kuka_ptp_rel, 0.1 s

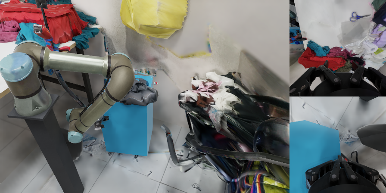R joints 18 15 120 -226 -58 -87, 337 -415 -441, 51 15 -85, -27 96 1, 0. L joints 72 -126 111 -103 -83 -14, 374 323 426, 48 -2 -88, 3 100 -1, 87. Camera -635 -864 652, 75 11 -65, 13 -99 -1

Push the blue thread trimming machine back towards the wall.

R: PTP_REL {A1 0.54, A2 -0.04, A3 0.08, A4 -0.66, A5 -0.19, A6 1.01}
R: GRIP(0.0)
L: GRIP(87.4)
